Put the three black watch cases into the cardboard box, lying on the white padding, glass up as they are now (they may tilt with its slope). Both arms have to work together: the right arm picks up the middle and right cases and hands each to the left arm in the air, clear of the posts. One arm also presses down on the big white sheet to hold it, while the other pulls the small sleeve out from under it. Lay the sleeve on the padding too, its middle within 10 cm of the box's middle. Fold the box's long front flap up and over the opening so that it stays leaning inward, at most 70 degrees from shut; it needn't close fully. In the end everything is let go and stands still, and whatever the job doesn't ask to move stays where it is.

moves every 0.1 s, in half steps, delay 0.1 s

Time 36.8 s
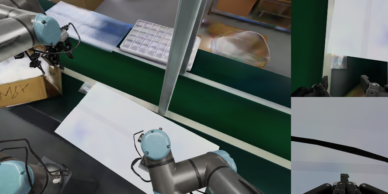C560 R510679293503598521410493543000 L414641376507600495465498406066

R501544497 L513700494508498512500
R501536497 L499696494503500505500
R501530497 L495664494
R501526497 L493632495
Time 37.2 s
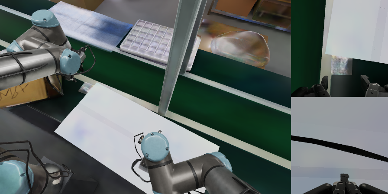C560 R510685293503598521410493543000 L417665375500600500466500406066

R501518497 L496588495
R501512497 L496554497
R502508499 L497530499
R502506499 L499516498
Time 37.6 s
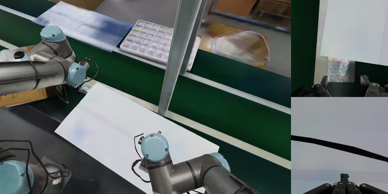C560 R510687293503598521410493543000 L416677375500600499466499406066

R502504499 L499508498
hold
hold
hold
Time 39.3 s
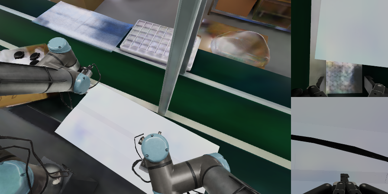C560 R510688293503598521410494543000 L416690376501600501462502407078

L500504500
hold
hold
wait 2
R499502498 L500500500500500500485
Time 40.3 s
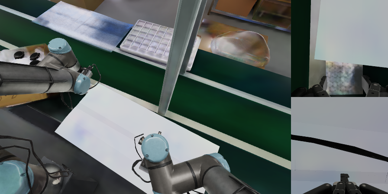C560 R510688293503598521410493543000 L416691376501600502462502407069

L499500498500500500494
L499500498500500500494
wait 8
L483500506500500500460
L467498514
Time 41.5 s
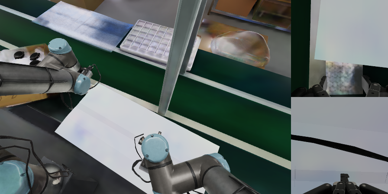C560 R510688293503598522410493543000 L416691376501600502462502408069

L443496529500494500490
L427496546500490500490
L425494569498474501490
L426494591498460501490
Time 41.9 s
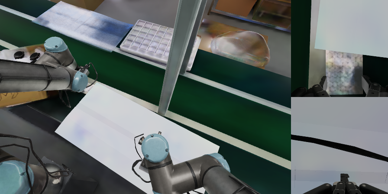C560 R510688293503598522410493543000 L410690380501600502465502406069

L436488608498444501490
L444480620498432501490
L457434605498434501490
L468390586498436501490
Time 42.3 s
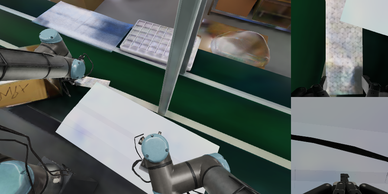C560 R510688293503598522410493543000 L403689391500600501484501401069

L479346559498448501490
L488314535500456500490
L493292519500464500490
L495282509500468500490
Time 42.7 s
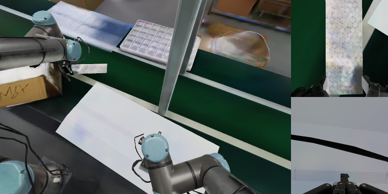C560 R510688293503598522410493543000 L400674399500600500507500400069

R501482497 L492278502500470500490
R500460496 L487276495500470500490
R508422489 L448302479500474500490
R515386489 L411326463500478500490
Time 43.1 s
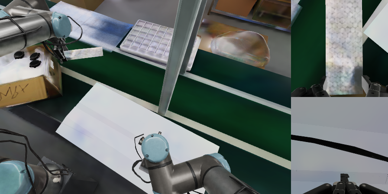C560 R510687292503598521410494543000 L399648400500600500520500402069

R530362484501500497500 L369378443500484500490
R546354476 L338420431500490500490
R562354468499500494500 L319454423
R576356464499500494500 L307476417
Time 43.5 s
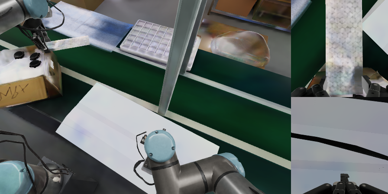C560 R514671289504598520410495543000 L383631393500600500527500404069

R583360460498500492500 L301488413
R587362459498500492500 L298494412
R575380462499500494500 L298496412
R564398467 L298496412
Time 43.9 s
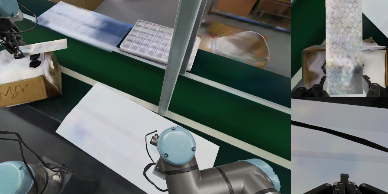C560 R523657285507598519410498543000 L362630385500600500528500404069

R543428479 L298498412
R527452487 L298498412
R515472495 L310504418
R506482499 L323512423
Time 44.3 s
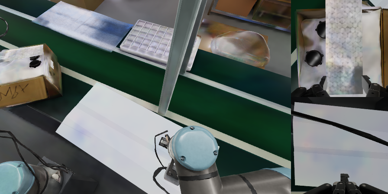C560 R529648281509598518410500543000 L338630375500600499528500404069

R503488501 L366528442
R501490502 L403544460
R499492503 L441552475
R499494503 L468558484
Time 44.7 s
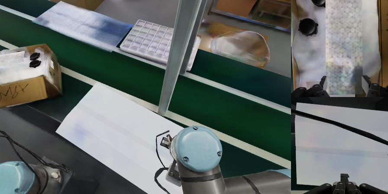C560 R530646281509598519410500543000 L320633367500600500528500404069

L485544492
L492530497
L496516497
L497508499
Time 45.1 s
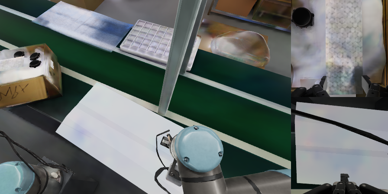C560 R530645282509598519410499543000 L318638366500600500528500404069

hold
hold
hold
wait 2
R500502500499500498540 L500500500500500500514
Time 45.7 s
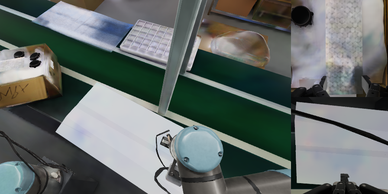C560 R530645282509598519410499543000 L317639366500600500528500404069

R500502500499500498540 L500498500500500500513
R500502500499500498540 L500500500500500500513
R500500500499500498540 L500500500500500500513
R500498500500500500540 L502478499500500500509
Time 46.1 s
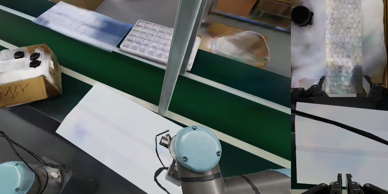C560 R530646282509598519410500543018 L317639366500600500528500404078

R500498500500500500540 L502456499
R500498500500500500540 L532426489498502510500
R500498500500500500540 L559400480497504521500
R500500500500500500539 L608418462494506538500
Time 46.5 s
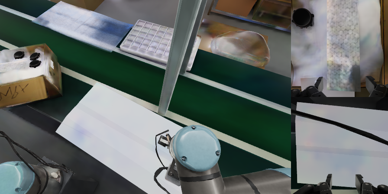C560 R530646282509598519410501543055 L318635365499600499527499404082

R500500500500500500526 L647440445492508553500
R500500500500500500512 L676470432490508562500
R500500500500500500507 L693488426489508570500
L698500423488510572500
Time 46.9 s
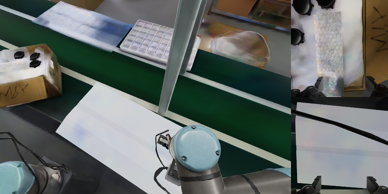C560 R530646282509598519410501543086 L334627360480598495525500403082

L702504421489510574500
L702506421489512574500
L702504421490512576500
L702504421490512576500
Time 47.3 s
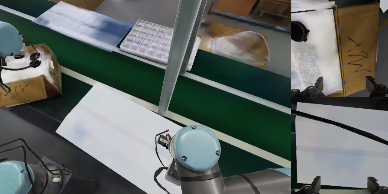C560 R530646282509598519410501543087 L363628349449585490520501402082

L704502422490512576500
L701512424490512576500
L699520425490512576500
L663560438492510566500
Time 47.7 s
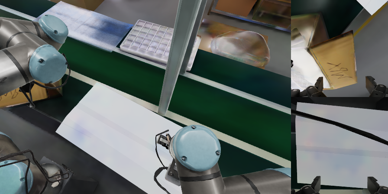C560 R530646282509598519410501543087 L387630340425565489515501401082

L629600449494510556500
L585638464494508543500
L551664476496506533500
L516672481496504524500
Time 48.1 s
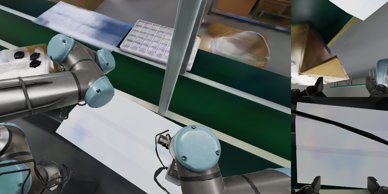C560 R530646282509598519410501543087 L401639335413547490512501401082

L490672483496502520500
L450628479498502514500
L417586475498502510500
L398532471499502507500
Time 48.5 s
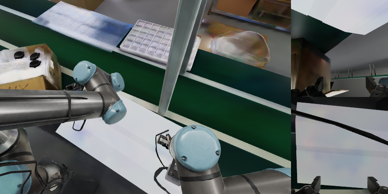C560 R530646282509598519410501543087 L401659333409539490511500401082

L387492472
L408448475
L431416480
L455390484
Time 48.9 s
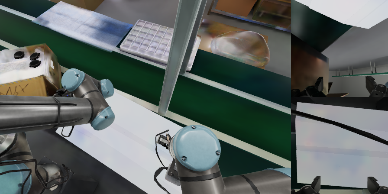C560 R530646282509598519410501543087 L389660330408537491510500400082

L472374489
L483368501
L488364512
L485370534
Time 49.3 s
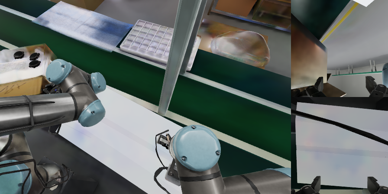C560 R530646282509598519410501543087 L385646329407537491510500400082

L483378552
L476396576
L472412595
L467440611
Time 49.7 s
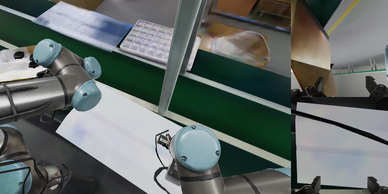C560 R530646282509598519410501543087 L383631334408537491510500400082

L465464621
L467486611
L471500601
L481506571
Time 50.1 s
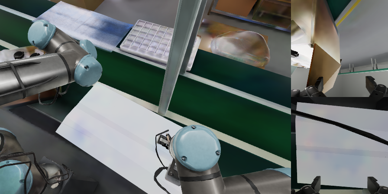C560 R530646282509598519410501543087 L379626347407537491510500400082

L487506546
L492504526
L497502512
L499500507
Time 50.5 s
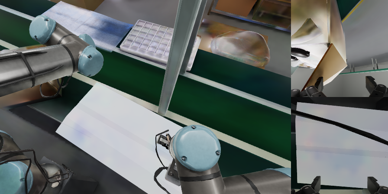C560 R530646282509598519410501543087 L377627354407537491510500400082

L500500504
hold
hold
hold
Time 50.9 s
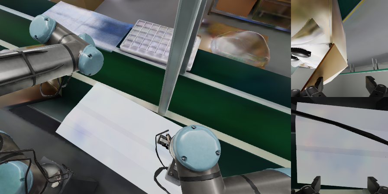C560 R530646282509598519410501543087 L377627355408537491510500400082

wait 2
L513488500500500500505
L525476501500500500505
L550450503501500497505
L571430504501498493505
L586400508502498477500
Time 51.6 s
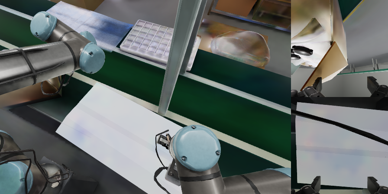C560 R530646282509598519410501543087 L379624355408537491510500400087

L595376508504498458500
L592368507505500446500
L584368504506500437500
L568388503505502445500
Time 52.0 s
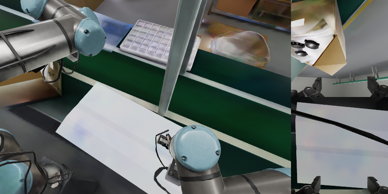C560 R530646282509598519410501543087 L390611356414550491511500401087

L552410502504502452500
L534440501504500467500
L520462499503500479500
L511480499501500488500
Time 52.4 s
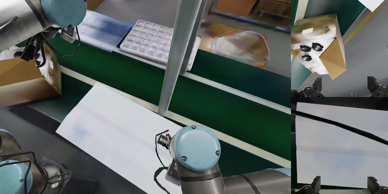C560 R530646282509598519410501543087 L397600357426566492510500401087

L504490498
L502494499
hold
hold
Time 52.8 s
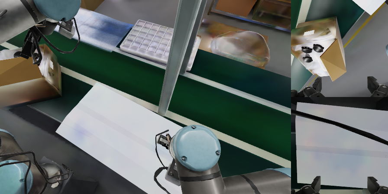C560 R530646282509598519410501543087 L398598357428569493510500401087

hold
hold
hold
hold
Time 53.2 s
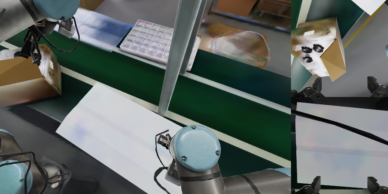C560 R530646282509598519410501543087 L398598357428569493510500401087

hold
hold
hold
hold
